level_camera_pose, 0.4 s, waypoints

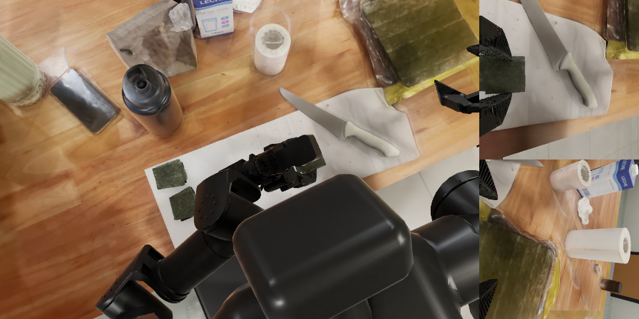R 410 865 329, -56 59 58, 72 -1 70, 95. L 153 988 151, 60 76 24, 38 0 -93, 44. Camera 1020, 0 99 15, 100 0 0
R603716332444559558572499570095 L538747288560576524538500407044

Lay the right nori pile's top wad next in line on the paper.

L534745286560577524538500407042
